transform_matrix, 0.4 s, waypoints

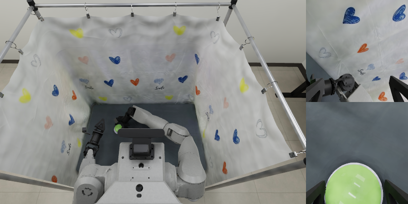R 471 230 38, -40 63 -67, 85 53 -1, 75. L 403 295 296, 98 -21 -1, -7 -35 93, 89. Camera -87 -35 1385, 52 -2 -86, -1 -100 2
right matrix: -0.348 0.847 -0.402 0.471 0.569 0.531 0.628 0.230 0.745 -0.010 -0.667 0.038; gripper: 0.075
left matrix: 0.202 -0.069 0.977 0.403 0.910 -0.354 -0.214 0.295 0.361 0.933 -0.008 0.296; gripper: 0.089

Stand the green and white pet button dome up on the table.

right matrix: -0.348 0.847 -0.401 0.473 0.566 0.531 0.630 0.230 0.747 -0.008 -0.665 0.044; gripper: 0.082
left matrix: 0.200 -0.080 0.977 0.403 0.912 -0.349 -0.215 0.295 0.358 0.934 0.004 0.296; gripper: 0.090
